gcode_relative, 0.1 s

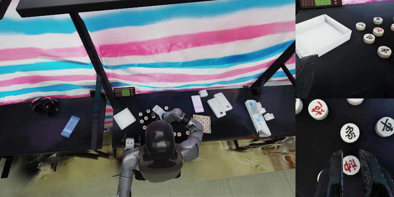R 285 -22 46, 35 40 -84, 73 -68 -2, 16. L 164 147 79, 95 -13 -29, -15 -99 -3, 82. Camera -112 50 1071, 47 -1 -88, -6 -100 -2

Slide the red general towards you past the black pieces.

T1 G91 G1 X0.7 Y1.4 Z-5.9 A-0.1 B0.1 C0.0 S15.4
